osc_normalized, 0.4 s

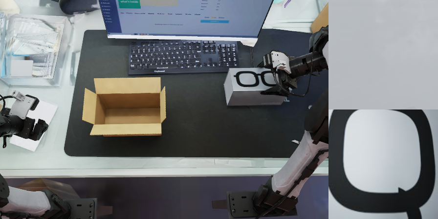R 379 -345 105, 6 67 -74, 100 -6 3, 94. L 292 428 14, 34 -13 -93, -37 -93 0, 94. Camera 8 -2 865, 35 -2 -94, -5 -100 1

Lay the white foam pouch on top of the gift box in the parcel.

[0.007, -0.002, 0.012, 0.022, -0.012, -0.008, -1.00, 0.003, 0.001, 0.000, 0.012, 0.002, -0.002, -1.00]
